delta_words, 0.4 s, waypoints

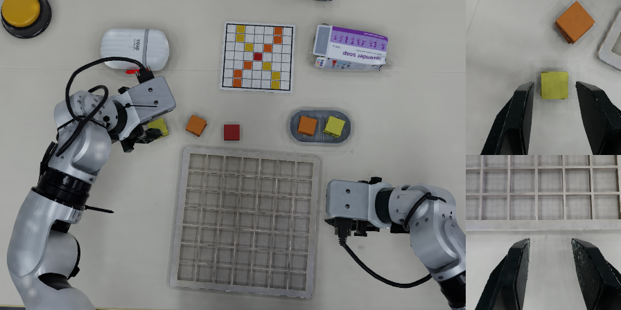R 135 826 70, -59 80 4, 9 1 100, 35. L -141 819 204, 41 90 15, 37 -1 -93, 34. Camera 864, -2 98 18, 100 2 0

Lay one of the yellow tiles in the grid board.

R left 16 down 3 away 1 tipaway 0 close 1 L left 1 down 17 near 2 ccw 2 close 1
